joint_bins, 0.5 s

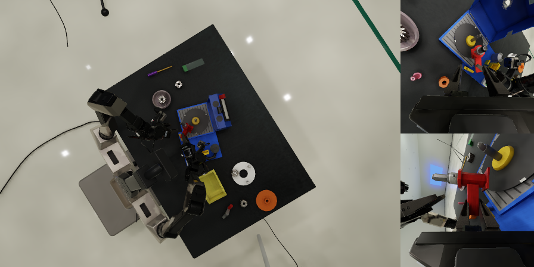R joints 43 111 -57 -46 23 36, 334 77 90, 23 93 -27, 28 -33 -90, 22. L joints -60 75 -47 -2 48 -59, 307 143 162, 69 -12 -71, 34 -82 47, 50. Camera 382 -31 1459, 3 5 -100, 85 -52 0

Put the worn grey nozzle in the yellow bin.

128 128 128 128 128 128 0 136 128 100 151 112 161 129
